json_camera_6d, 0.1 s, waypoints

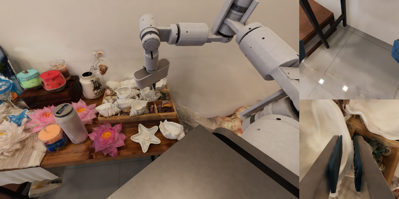R 14 -61 701, 3 37 93, 87 -47 16, 11. L -638 509 591, -45 11 88, 79 -40 46, 94. Base. Head -38 42. Camera 510, 0 -75 -67
{"right": {"position": [0.014, -0.061, 0.701], "rotation": [-0.494, -0.800, 0.340, 0.869, -0.468, 0.161], "gripper": 0.011}, "left": {"position": [-0.638, 0.509, 0.591], "rotation": [-0.408, -0.908, -0.092, 0.793, -0.403, 0.457], "gripper": 0.094}, "base": [0.000, 0.000, 0.000], "head": [-0.663, 0.732]}

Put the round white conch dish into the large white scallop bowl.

{"right": {"position": [0.014, -0.061, 0.701], "rotation": [-0.487, -0.807, 0.334, 0.873, -0.461, 0.158], "gripper": 0.000}, "left": {"position": [-0.638, 0.508, 0.590], "rotation": [-0.408, -0.908, -0.093, 0.793, -0.403, 0.458], "gripper": 0.094}, "base": [0.000, 0.000, 0.000], "head": [-0.662, 0.732]}
